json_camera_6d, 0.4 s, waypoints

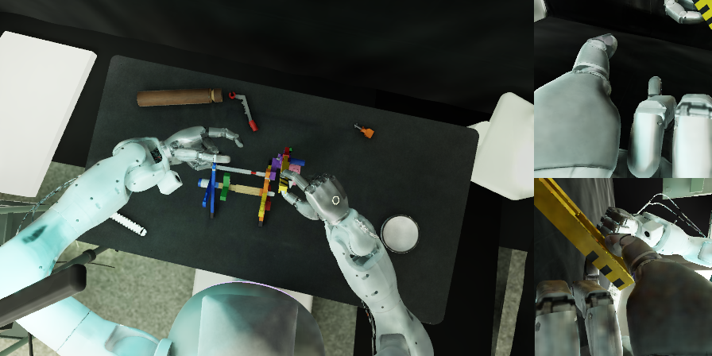R 37 6 1004, -81 -41 42, -13 82 55, 16, tips -46 -83 196, -44 -107 196, -27 -79 96, -7 -82 91, 12 -87 82. L -79 -54 943, 91 35 -20, 37 -53 76, 57, tips -57 62 197, -56 130 198, -26 78 96, -7 82 92, 11 86 82. Camera 1287, 0 -4 -100
{"right": {"position": [0.037, 0.006, 1.004], "rotation": [0.573, -0.395, 0.718, -0.125, 0.824, 0.553], "gripper": 0.016, "thumb": [-0.046, -0.083, 0.196], "index": [-0.044, -0.107, 0.196], "middle": [-0.027, -0.079, 0.096], "ring": [-0.007, -0.082, 0.091], "little": [0.012, -0.087, 0.082]}, "left": {"position": [-0.079, -0.054, 0.943], "rotation": [-0.164, 0.771, 0.615, 0.372, -0.529, 0.763], "gripper": 0.057, "thumb": [-0.057, 0.062, 0.197], "index": [-0.056, 0.130, 0.198], "middle": [-0.026, 0.078, 0.096], "ring": [-0.007, 0.082, 0.092], "little": [0.011, 0.086, 0.082]}}

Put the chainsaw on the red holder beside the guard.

{"right": {"position": [0.037, 0.006, 1.004], "rotation": [0.573, -0.394, 0.719, -0.125, 0.825, 0.551], "gripper": 0.000, "thumb": [-0.046, -0.083, 0.196], "index": [-0.044, -0.107, 0.196], "middle": [-0.027, -0.079, 0.096], "ring": [-0.007, -0.082, 0.091], "little": [0.012, -0.087, 0.082]}, "left": {"position": [-0.105, -0.088, 1.044], "rotation": [-0.094, 0.925, 0.369, 0.056, -0.365, 0.929], "gripper": 0.060, "thumb": [-0.057, 0.062, 0.197], "index": [-0.056, 0.129, 0.197], "middle": [-0.026, 0.078, 0.097], "ring": [-0.007, 0.082, 0.092], "little": [0.011, 0.086, 0.082]}}
